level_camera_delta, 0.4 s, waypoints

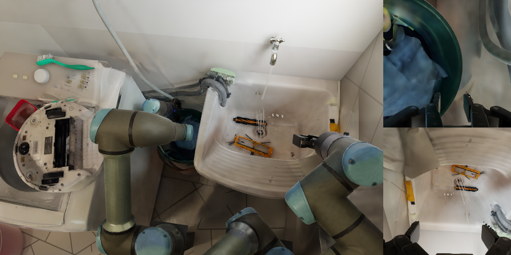R 278 781 253, 6 88 46, -99 -1 13, 88. L -205 1343 612, 33 89 31, 11 -36 93, 37. Camera 1929, -10 93 36, 99 11 0

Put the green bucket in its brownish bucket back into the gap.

R500500500500500500501 L487458470501500499501
